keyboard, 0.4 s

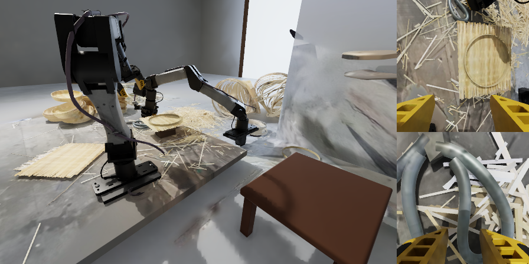R -306 361 1014, -22 97 7, 28 -1 96, 32. L -269 128 724, 6 87 49, 78 -35 52, 56. Camera 458, 0 40 92, 100 0 0

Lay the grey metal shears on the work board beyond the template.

R> d18 r60 s4 i2 j6 z17
